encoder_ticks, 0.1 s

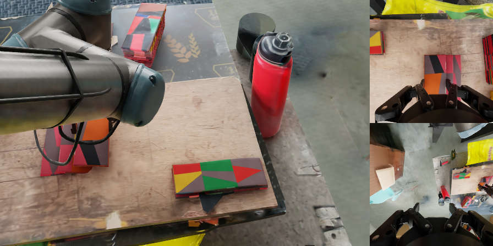R joints 44 -127 110 -95 -69 -41, 375 -368 415, 49 0 -87, 1 100 1, 87. L joints 60 -69 110 -127 -84 -34, 539 178 30, -1 12 -99, -7 99 12, 63. Camera 1 5 716, 63 -1 -78, -1 -100 0
2546,607,3305,969,1258,1578,87,2734,1266,3299,599,1088,1659,63

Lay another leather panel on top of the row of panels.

2546,607,3305,969,1258,1578,87,2734,1283,3305,578,1088,1659,53
